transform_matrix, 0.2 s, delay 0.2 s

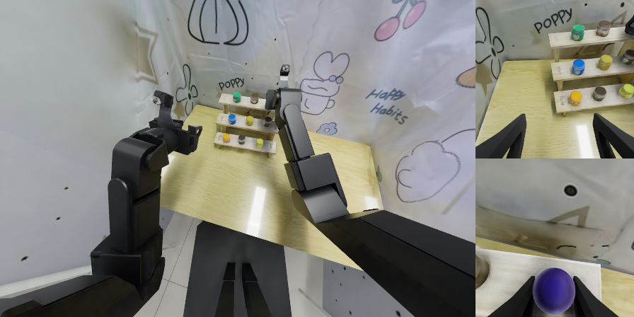R 702 -123 199, 76 -3 -65, -4 -100 0, 34. L 486 170 270, 85 -26 -45, -29 -96 -1, 60. Base. Camera 218 26 573, 48 0 -88, 3 -100 1
right matrix: 0.645 -0.038 0.763 0.702 -0.026 -0.999 -0.028 -0.123 0.764 -0.002 -0.645 0.199; gripper: 0.034
left matrix: 0.430 -0.291 0.854 0.486 -0.137 -0.957 -0.257 0.170 0.892 -0.006 -0.451 0.270; gripper: 0.060
base: 0.000 0.000 0.000

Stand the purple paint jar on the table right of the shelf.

right matrix: 0.663 -0.036 0.748 0.694 -0.026 -0.999 -0.025 -0.122 0.749 -0.003 -0.663 0.209; gripper: 0.028
left matrix: 0.432 -0.289 0.854 0.486 -0.136 -0.957 -0.255 0.170 0.891 -0.006 -0.453 0.270
